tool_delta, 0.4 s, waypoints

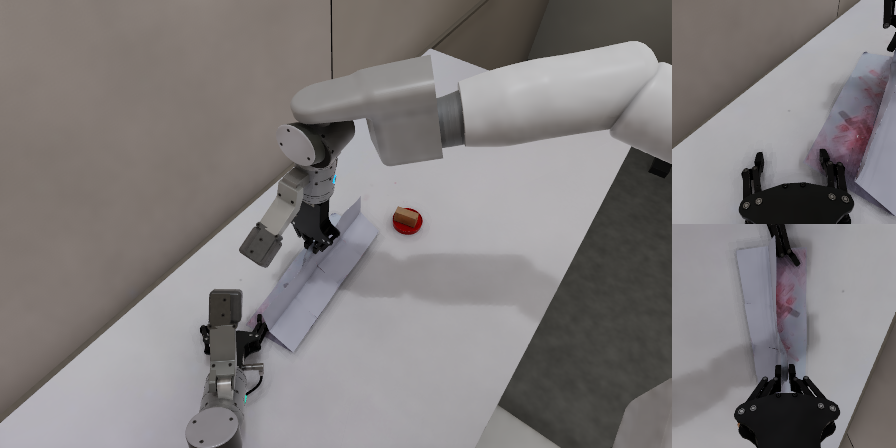R -42 630 439, -5 100 2, -84 -5 54, 9. L -176 709 333, -12 49 86, 99 9 8, 72. Camera 727, 0 79 61, 100 0 0

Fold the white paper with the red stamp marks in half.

R500507519496499500498 L498478469500499500500
